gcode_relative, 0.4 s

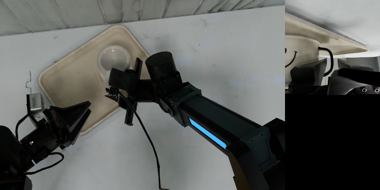R 477 71 50, 22 83 -51, -96 26 1, 25. L 406 117 168, 58 -78 -25, -21 15 -97, 37. Camera 260 9 759, 27 -3 -96, -11 -99 0

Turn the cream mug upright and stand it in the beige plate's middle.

T1 G91 G1 X0.1 Y0.2 Z-0.9 A0.3 B0.0 C-0.3 S0.0
T2 G91 G1 X0.0 Y0.0 Z0.0 A0.0 B0.0 C0.0 S37.9
